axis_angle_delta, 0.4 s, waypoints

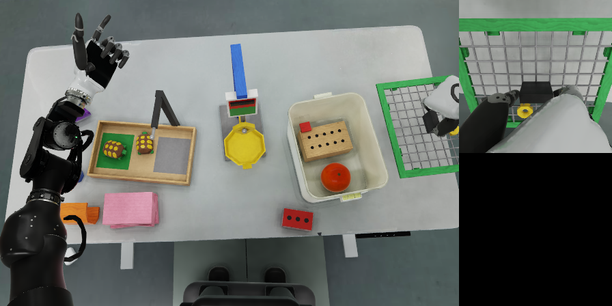R 482 -448 67, 0 -12 -99, 99 11 -1, 45, tips 34 93 227, 44 156 226, 11 109 168, -6 123 161, -22 138 155. L 639 285 235, 62 -51 60, 63 -14 -77, 94, tips -70 60 227, -75 178 213, -16 105 170, 1 120 164, 17 134 159. Camera 160 -10 869, 29 5 -96, 1 -100 -5

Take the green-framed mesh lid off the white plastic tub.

right position: 0.3 0.0 -2.6; rotation: -0.02 -0.28 -0.96 0.7; gripper: 2.7; thumb: 0.1 0.0 0.0; index: 0.0 0.0 0.0
